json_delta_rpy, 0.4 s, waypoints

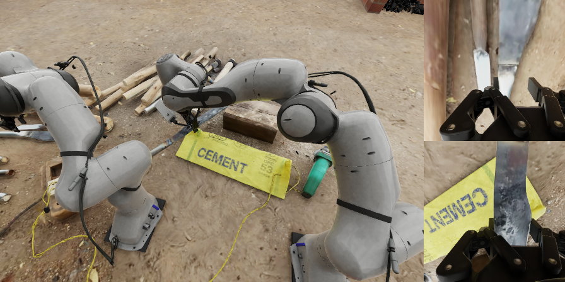R 383 235 137, -1 -21 -98, 67 72 -16, 61. L 226 1107 70, -6 18 -98, -97 -24 1, 53. Camera -175 10 844, 57 13 -81, 24 -97 1

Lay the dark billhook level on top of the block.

{"right": {"grip": 0.24}, "left": {"position": {"x": 5.1, "y": 15.4, "z": -17.2}, "rotation": {"roll": 1.4, "pitch": -0.7, "yaw": 0.0}, "grip": 0.59}}
